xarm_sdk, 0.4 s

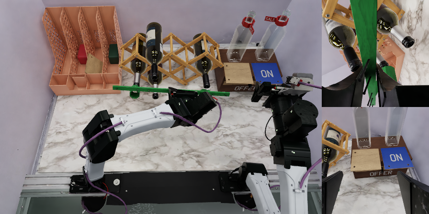R 252 -330 340, 100 -10 0, -10 -100 0, 83. L 316 -9 207, 88 6 -46, -47 8 -88, 16. Camera -170 42 941, 49 -1 -87, -1 -100 0
right.set_servo_cartesian([251.6, -329.9, 340.1, 149.6, -89.9, 24.6])
right.set_gripper_position(814)
left.set_servo_cartesian([315.8, -9.0, 206.6, -117.8, 5.5, -89.2])
left.set_gripper_position(159)

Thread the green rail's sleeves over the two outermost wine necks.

right.set_servo_cartesian([251.6, -329.9, 340.2, 141.6, -89.9, 32.7])
right.set_gripper_position(822)
left.set_servo_cartesian([314.9, -9.3, 203.7, -101.7, 0.9, -87.2])
left.set_gripper_position(0)
